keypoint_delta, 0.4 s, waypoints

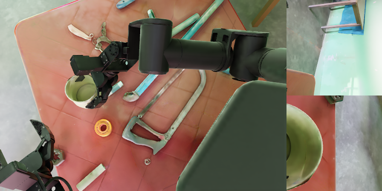R -202 734 220, -63 72 -29, -42 0 91, 93. L -349 624 84, -63 25 74, 76 1 65, 108. Camera 836, 0 96 28, 100 0 0

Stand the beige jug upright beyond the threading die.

R455514485497501516509500469
